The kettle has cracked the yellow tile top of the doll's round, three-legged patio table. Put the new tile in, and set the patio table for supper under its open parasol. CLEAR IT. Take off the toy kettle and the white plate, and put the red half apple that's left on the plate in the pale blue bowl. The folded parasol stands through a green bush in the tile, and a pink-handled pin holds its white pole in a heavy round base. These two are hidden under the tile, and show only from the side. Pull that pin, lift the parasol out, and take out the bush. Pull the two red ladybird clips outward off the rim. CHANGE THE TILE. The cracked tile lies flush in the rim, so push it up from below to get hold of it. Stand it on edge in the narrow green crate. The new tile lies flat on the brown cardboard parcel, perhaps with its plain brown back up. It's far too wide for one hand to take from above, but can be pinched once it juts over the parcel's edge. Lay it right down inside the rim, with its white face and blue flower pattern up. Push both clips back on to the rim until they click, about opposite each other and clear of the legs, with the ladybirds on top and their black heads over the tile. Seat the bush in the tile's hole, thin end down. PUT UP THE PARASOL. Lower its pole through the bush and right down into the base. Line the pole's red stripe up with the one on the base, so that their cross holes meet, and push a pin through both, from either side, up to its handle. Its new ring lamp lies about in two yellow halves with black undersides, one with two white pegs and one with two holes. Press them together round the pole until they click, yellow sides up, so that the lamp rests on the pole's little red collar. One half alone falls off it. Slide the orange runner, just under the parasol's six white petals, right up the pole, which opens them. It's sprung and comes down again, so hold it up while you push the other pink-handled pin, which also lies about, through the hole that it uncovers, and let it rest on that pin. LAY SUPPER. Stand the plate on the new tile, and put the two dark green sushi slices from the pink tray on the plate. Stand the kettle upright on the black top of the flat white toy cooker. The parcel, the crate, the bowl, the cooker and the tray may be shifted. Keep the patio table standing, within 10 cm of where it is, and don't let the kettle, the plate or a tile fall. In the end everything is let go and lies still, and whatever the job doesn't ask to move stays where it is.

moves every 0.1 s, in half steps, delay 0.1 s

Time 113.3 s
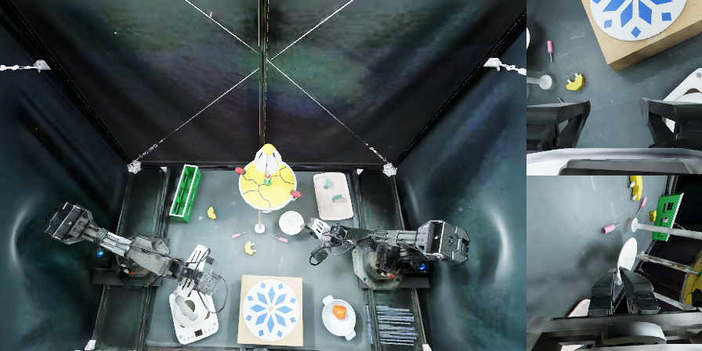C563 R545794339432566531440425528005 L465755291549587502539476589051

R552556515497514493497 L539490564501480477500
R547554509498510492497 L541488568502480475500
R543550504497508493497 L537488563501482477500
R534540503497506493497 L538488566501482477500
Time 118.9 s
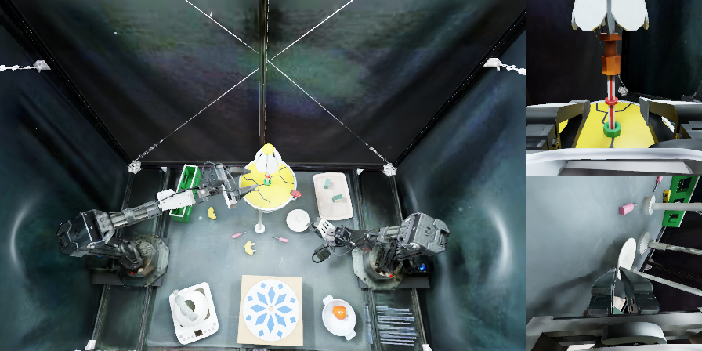C563 R552803343434565538443424533005 L498731364593507536464501593051

R518518495497500493497 L501496506
R518518495497500493497 L501498506
R521520494497502493497 L501496506
R519518496497502493497 L501496506
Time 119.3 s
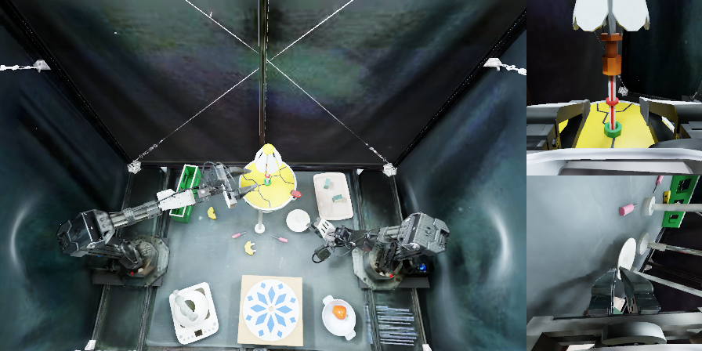C563 R552803343434565538443424532005 L498731364593506536464501593051

R519520493496500492497 L501498506
R519520493497500491497 L501500506
R521520494497500493497 L499498504
R519518496497500493497 L499498504
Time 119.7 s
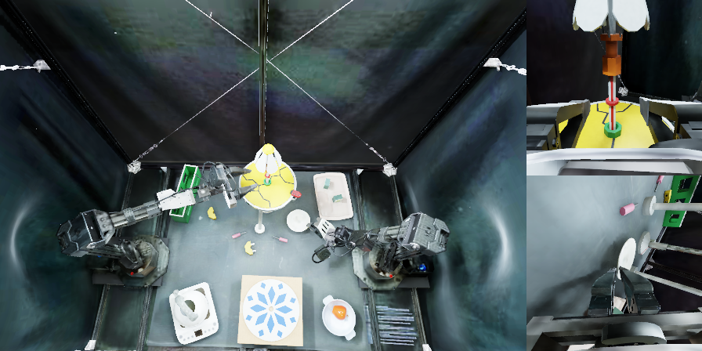C563 R552803343435566538443425533005 L498731365593506536464501593051

R518518495497500493497 L499498504
R521520494497502493497 L499498504
R521520494497502493497 L501496506
R521520497497502493497 L499498504
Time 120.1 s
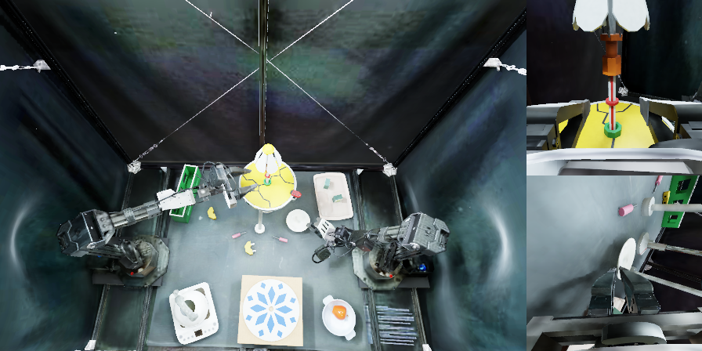C563 R552803343434565538444424532005 L498731364593506536464501593051

R521520494497500491497 L501500506
R521520494497500491497 L500500507
R519518493497500493497 L499498504
R518516495499500494497 L499498504
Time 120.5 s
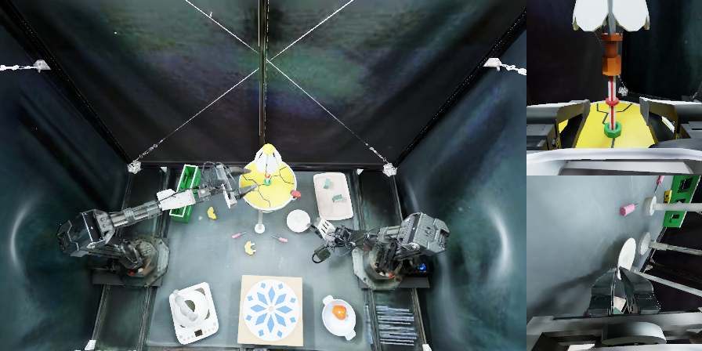C563 R552803343435566537443425533005 L498731364593506536464501593051

R518516495497500493497 L499498504
R521520494497500493497 L498498506
R521520494497502493497 L499498504
R519518496497502493497 L499498504
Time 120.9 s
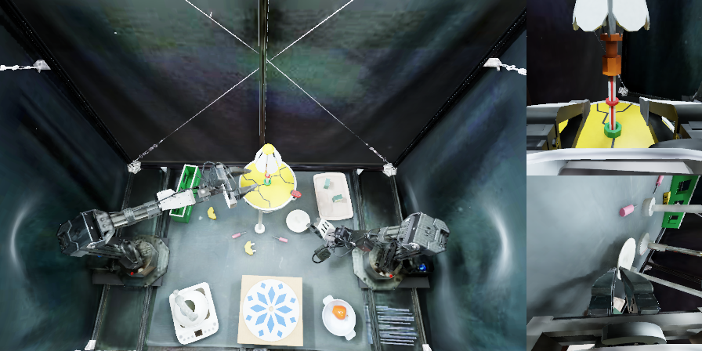C563 R552803343434565537443424532005 L498731365593506536464501593051

R522520496497502491497 L499498504
R521520494497500491497 L499498504
R521520494497500493497 L499496504
R518518495497500493497 L499498504
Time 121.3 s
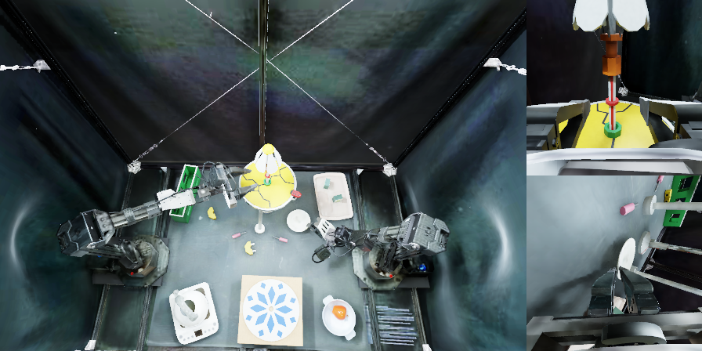C563 R552803343435566538443425533005 L498731365593506536464501593051

R518518495497500493497 L499498504
R518518495497500493497 L501496506
R519518496497502493497 L499498504
R519518496497502493497 L499498504
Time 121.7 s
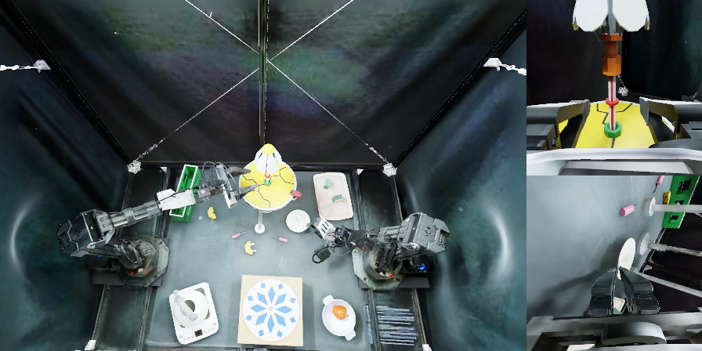C563 R552803343434565537443424532005 L498731365593506536464501593051

R519518496497502493497 L499498504
R519518496497500493497 L499498504
R521518494497502493497 L499498504
R519518496497502493497 L499498504
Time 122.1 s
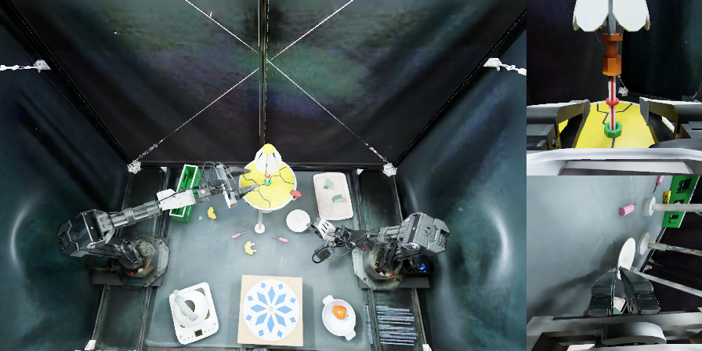C563 R552803343434565537443424532005 L498731365593506536464501593051

R519518496497502493497
R519518493497500493497
R519518493498500492497
R519518493498500492497
